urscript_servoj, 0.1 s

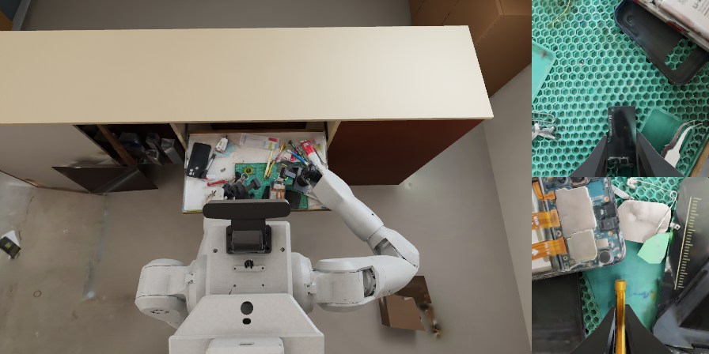R joints -9 -47 39 106 12 -48 57, 436 -179 17, 8 29 -95, 95 -31 -1, 8. L joints -16 0 -13 -112 -67 40 79, 384 38 15, 18 -37 -91, -88 -47 2, 22. Camera 1 -36 1404, 32 -1 -95, -2 -100 0
servoj([-0.1540, -0.8147, 0.6749, 1.8507, 0.2092, -0.8439, 0.9885]) # right
rq_move(233) # right
servoj([-0.2753, 0.0034, -0.2270, -1.9554, -1.1752, 0.6912, 1.3767]) # left
rq_move(193) # left

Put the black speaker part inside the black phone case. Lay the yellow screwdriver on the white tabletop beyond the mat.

servoj([-0.2022, -0.8272, 0.6842, 1.8986, 0.2167, -0.8760, 1.0449]) # right
rq_move(255) # right
servoj([-0.2477, 0.0138, -0.2075, -2.0061, -1.2008, 0.7451, 1.4363]) # left
rq_move(255) # left
